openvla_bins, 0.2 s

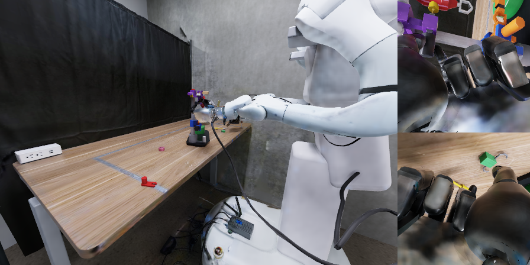R 220 -62 1141, -48 87 11, 25 25 -93, 37, tips -25 -138 245, -23 -187 246, -5 -143 145, 21 -137 143, 37 -147 131. L -7 -159 773, -16 -60 78, -60 69 40, 14, tips -40 155 227, -40 181 227, -20 155 132, 0 156 130, 15 166 116. Camera 294, 0 -97 -26

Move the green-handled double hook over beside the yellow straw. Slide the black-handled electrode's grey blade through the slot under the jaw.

128 128 128 128 128 128 96 128 128 128 128 128 128 128 128 128 128 128 128 128 128 128 128 128 128 126 128 126 0 128 128 128 128 128 128 128 128 128 128 128 128 128 128 128
